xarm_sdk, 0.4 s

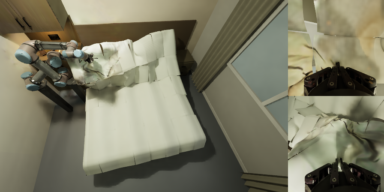R -30 -608 724, 65 -12 -75, -32 85 -42, 10. L -44 -645 343, -82 -42 -38, 33 17 -93, 1. Camera -1232 -929 1695, 49 -16 -86, -24 -97 5
right.set_servo_cartesian([-29.8, -607.5, 724.2, -150.8, 31.2, -143.4])
right.set_gripper_position(97)
left.set_servo_cartesian([-44.0, -644.8, 343.4, -112.1, 0.0, 117.3])
left.set_gripper_position(7)

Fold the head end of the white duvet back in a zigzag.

right.set_servo_cartesian([-48.5, -604.5, 718.6, -150.7, 31.2, -143.3])
right.set_gripper_position(0)
left.set_servo_cartesian([-43.7, -645.1, 344.1, -112.0, 0.0, 117.3])
left.set_gripper_position(11)
